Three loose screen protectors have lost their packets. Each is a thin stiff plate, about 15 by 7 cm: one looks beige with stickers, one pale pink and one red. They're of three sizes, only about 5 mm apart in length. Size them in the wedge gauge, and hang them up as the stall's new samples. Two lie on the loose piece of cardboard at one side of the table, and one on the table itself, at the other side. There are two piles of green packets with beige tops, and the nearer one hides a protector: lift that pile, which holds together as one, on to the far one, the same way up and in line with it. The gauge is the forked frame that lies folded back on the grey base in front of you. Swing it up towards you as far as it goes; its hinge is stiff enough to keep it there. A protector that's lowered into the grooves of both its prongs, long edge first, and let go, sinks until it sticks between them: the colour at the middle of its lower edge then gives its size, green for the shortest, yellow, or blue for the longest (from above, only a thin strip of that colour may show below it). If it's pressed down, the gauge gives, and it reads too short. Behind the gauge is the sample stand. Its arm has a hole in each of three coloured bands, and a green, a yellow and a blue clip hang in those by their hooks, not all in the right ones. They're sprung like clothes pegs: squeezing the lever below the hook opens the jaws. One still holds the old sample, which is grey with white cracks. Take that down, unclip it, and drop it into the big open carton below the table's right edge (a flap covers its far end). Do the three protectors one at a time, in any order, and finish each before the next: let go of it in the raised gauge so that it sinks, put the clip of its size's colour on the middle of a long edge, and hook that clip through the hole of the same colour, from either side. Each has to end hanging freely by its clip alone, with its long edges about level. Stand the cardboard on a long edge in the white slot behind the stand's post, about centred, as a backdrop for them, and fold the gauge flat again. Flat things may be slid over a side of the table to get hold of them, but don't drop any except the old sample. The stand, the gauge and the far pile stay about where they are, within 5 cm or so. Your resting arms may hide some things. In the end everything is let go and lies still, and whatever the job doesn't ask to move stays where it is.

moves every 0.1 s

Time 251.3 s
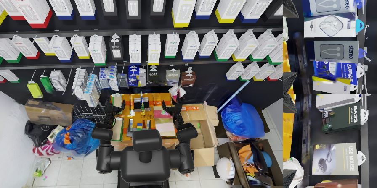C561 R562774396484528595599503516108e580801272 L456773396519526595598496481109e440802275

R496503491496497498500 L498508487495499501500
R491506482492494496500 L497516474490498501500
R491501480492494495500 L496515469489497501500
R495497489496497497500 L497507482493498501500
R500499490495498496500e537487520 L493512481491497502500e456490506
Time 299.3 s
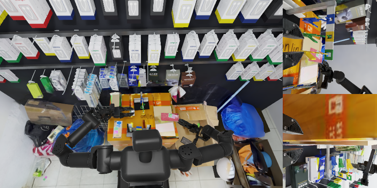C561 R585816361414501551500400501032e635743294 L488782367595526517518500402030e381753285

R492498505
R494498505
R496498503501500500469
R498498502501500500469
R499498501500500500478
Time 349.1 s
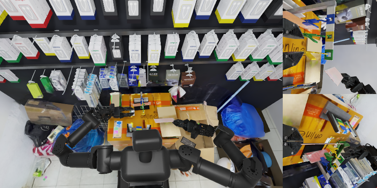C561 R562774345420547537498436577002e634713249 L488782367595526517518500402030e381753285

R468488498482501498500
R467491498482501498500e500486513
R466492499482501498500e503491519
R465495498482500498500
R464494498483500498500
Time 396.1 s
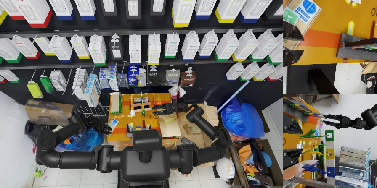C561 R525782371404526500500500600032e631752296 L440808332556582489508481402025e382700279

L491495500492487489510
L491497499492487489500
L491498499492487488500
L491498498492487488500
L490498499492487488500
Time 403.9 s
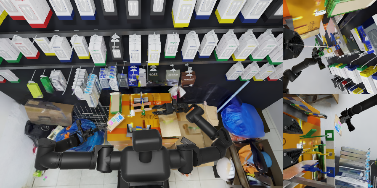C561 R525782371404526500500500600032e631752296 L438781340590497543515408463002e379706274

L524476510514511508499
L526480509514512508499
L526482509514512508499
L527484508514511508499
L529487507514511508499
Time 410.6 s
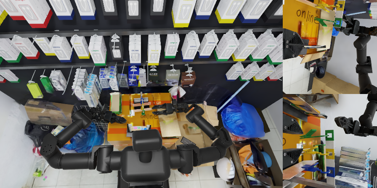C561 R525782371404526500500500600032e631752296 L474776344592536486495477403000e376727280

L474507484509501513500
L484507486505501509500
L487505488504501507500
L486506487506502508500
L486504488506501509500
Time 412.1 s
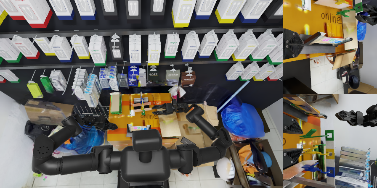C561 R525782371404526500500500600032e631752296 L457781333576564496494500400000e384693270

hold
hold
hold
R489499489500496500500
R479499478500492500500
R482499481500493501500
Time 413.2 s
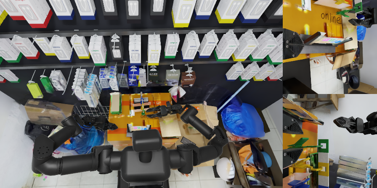C561 R512783364404526493492500600032e628757299 L457781333576564496494500400000e385693269

R486501497
R489500498
R491500499
R492500498
R492501498
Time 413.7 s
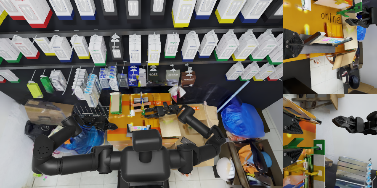C561 R507784364404526492492500600032e626760301 L457781333576564496494500400000e385693269

R492501498
R495500500500499500488
R498499501500499500488
R500498502500500499471
R500497502500500499476
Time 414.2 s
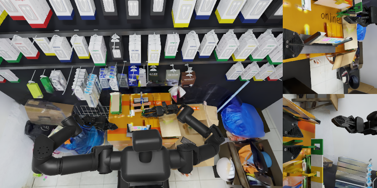C561 R505783364404526492491501600018e625760302 L457781333576564496494500400000e385693269

R500498501501500500484
R500498501501500500489
R500500501500500500489
R500500501500500500489
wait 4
R500498500
R500498501
R505496501
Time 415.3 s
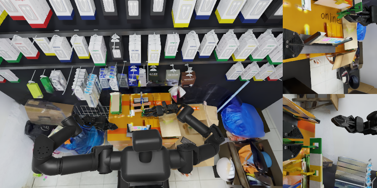C561 R505783364404526491491500600012e625760302 L457781333576564496494500400000e385693269

R510493501
R516493504
R520495505
R520495502498501499490
R518495497496502498490
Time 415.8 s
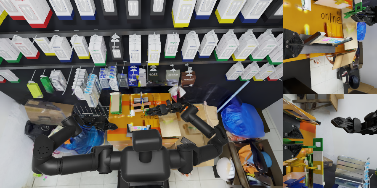C561 R514779365404526491492502600012e628755300 L457781333576564496494500400000e385693269

R510489484493504496490
R504485475489506494490
R494487474490504495490
R486492480493503496490
R475496485494502497490
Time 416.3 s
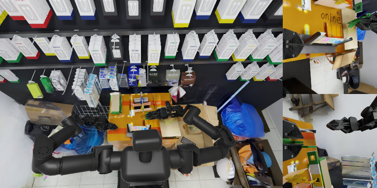C561 R511775356405532495501519598012e632747296 L457781333576564496494500400000e385693269

R468497488496502498490
R467497489496501499490
R474500486496501499490
R480501487e490515509
R484502488498500499490e491514506
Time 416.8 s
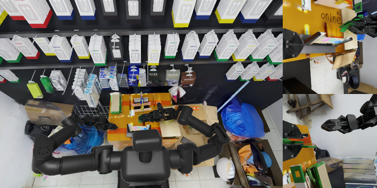C561 R498775351406534496505525597012e628754303 L457781333576564496494500400000e385693269

R489501492
R494502492
R497504492
R498505491
R499505492
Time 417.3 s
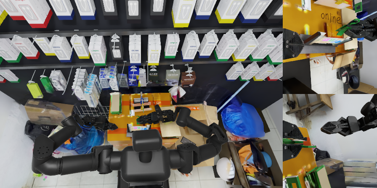C561 R495776347406534496505526597012e626756303 L457781333576564496494500400000e385693269

R499505492
R499506492
R499505493
R500504496
R500502498
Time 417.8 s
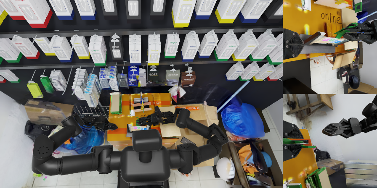C561 R494778345406534496505526597012e627756302 L457781333576564496494500400000e385693269

R500502499
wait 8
R500504498499500499490
R500508496
R500508495500500499490
R500508495
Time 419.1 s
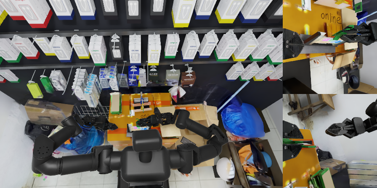C561 R494781343407536495505526596012e627757301 L457781333576564496494500400000e385693269

R501507495
R501508495
R501505497
R500501498
R500499498500499500514
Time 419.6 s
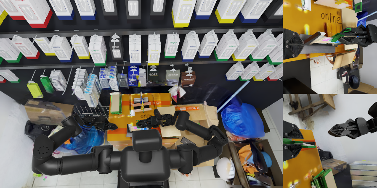C561 R495783342407536495505526596013e628757300 L457781333576564496494500400000e385693269

R500499497500500500506
R500498497500500500521
R500498496500500500515
R500498498500500500511
hold
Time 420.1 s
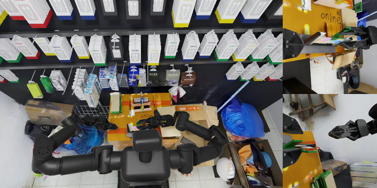C561 R494783340407536495505526596033e628756299 L457781333576564496494500400000e385693269

R503493503499501502500
R505488506498501504500
R507486507497502504500
R507486508497502504500
R505492508499501502487
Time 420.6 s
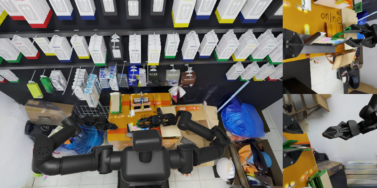C561 R497778342405530496505530595032e630754298 L457781333576564496494500400000e385693269

R502499509500501501487
R501500505500500500490
R500499503
R500498501
hold
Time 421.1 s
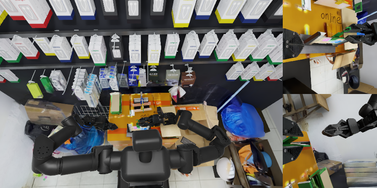C561 R497778344405531496506530595022e629754298 L457781333576564496494500400000e385693269

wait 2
R501499503
R501499504
R501499504501501501479
R500499502501500501479
R500501500500500500487
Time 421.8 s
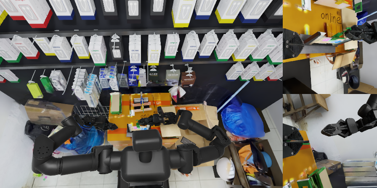C561 R497777345405530496505530595003e629754298 L457781333576564496494500400000e385693269

hold
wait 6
R500498500
R500495500
R501489502
R501484503
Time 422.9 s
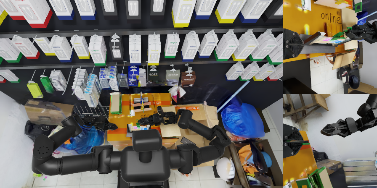C561 R498776345405530496506531595003e629754298 L457781333576564496494500400000e385693269

R501480505501500502498
R501478505
R502477506501500503498
R502476506501501503498
R504476507501501503498
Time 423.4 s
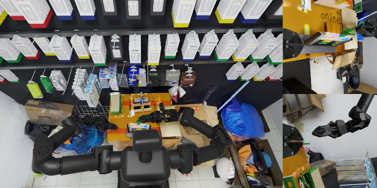C561 R499766347404527497505531595003e630751299 L457781333576564496494500400000e385693269

R505474508501501504498
R506472509501501505498
R507472509501502506498
R509475509503501504498
R511479508505499501498
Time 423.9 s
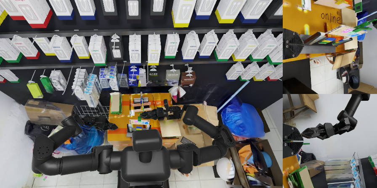C561 R502753350402520498504529596003e633746297 L457781333576564496494500400000e385693269

R521485506511496501498
R530492505516494501498e511484480
R533502505515494500498e511483479
R533503505514494501498
R524514508510497500498
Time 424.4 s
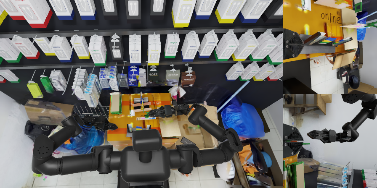C561 R516751351402520492493503600003e636739290 L457781333576564496494500400000e385693269

R514524510505500499498
R506531509
R502534511500501501498
R501533511
R500521506
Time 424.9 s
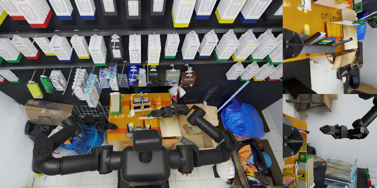C561 R519766357402521494494500600003e635746290 L457781333576564496494500400000e385693269

R498515508
R496514511
R495514512
R496509509
R497505509
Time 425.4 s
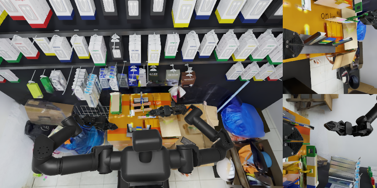C561 R517772361402521494494501600003e632753293 L457781333576564496494500400000e385693269

R497503508501499500498
R496502507e492513506
R496502507e492512506
R497501507500499500498
R498502507
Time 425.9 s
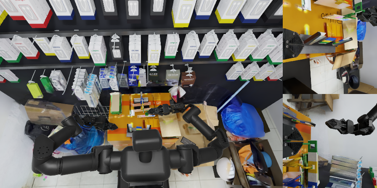C561 R516774364403521492492501600003e628759296 L457781333576564496494500400000e385693269

R497501507
R498501504
hold
hold
hold
R497499500
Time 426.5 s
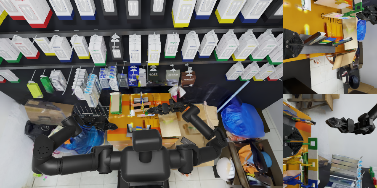C561 R515775366403521492492501600003e627760298 L457781333576564496494500400000e385693269

R493497499
R490498498
R490500498
R492502499
R493503499
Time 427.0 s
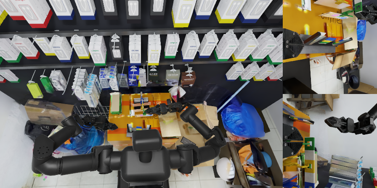C561 R511775366403521492492501600003e625761299 L457781333576564496494500400000e385693269

R496502499
R495502499
R494502499
R495501499
R498502500
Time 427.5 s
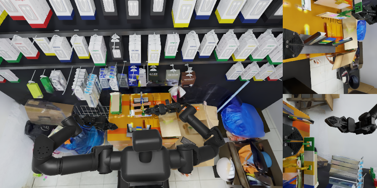C561 R509776365403521492492501600003e624763300 L457781333576564496494500400000e385693269

R499503500
hold
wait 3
R499501500
R499502500
R499501500500499500515
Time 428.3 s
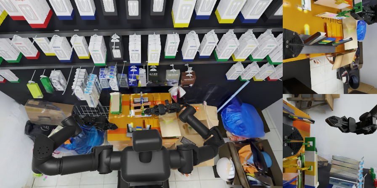C561 R508777365403521492492500600003e624763300 L457781333576564496494500400000e385693269

R500501500500499500515
R500500500500500500512
R500499500501500500505
hold
hold
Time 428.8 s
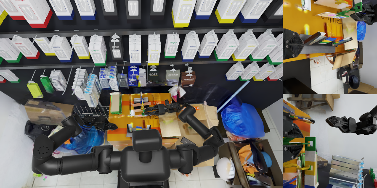C561 R508777365403521492491500600016e624764300 L457781333576564496494500400000e385693269

hold
hold
hold
R515498502
R529496504
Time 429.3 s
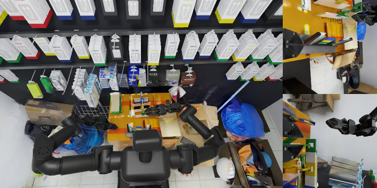C561 R512777365403521490490499600016e625762299 L457781333576564496494500400000e384693270

R534498504497503500519 L515504500
R532501499494504502519 L530507501
R527503497494504502514 L532507498
R528507494490506503505 L530505498
R531508490486508506500 L530505499
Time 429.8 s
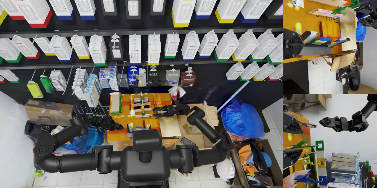C561 R527776363401514496498511599034e632753290 L470784333576565497495500400000e382697274

R522510491489506503500 L522503498
R522511490489505503500 L521503498
R528507489487507506500e510473484 L525504499
R523511491490506503500 L521502498
R523512490489506503500 L509503509
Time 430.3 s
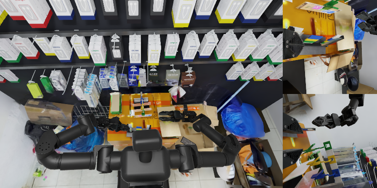C561 R539779358400505505506530595034e637741283 L480786333576565496494500400000e380707278

R528508489486507505500 L502506520
R522511489489505503500 L501504517
R522513488489505503500 L501506517e493546504
R529511487486507505500 L501510521e497601496
R522511489489505503500 L502506518
